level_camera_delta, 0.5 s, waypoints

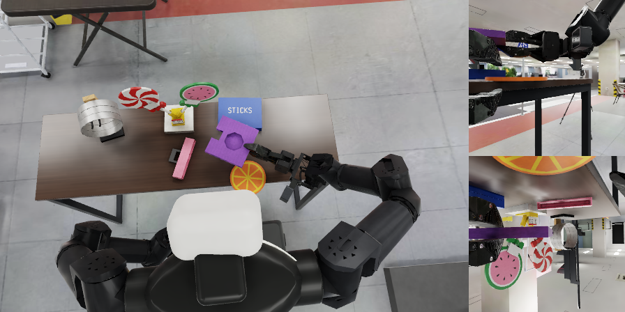R 30 1154 391, -92 0 40, 0 -100 0, 15. L -38 1247 236, 74 0 67, 0 100 0, 35. Camera 1269, -1 95 30, 100 1 0

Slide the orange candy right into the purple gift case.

R500500500500500500485 L526501525500500500499
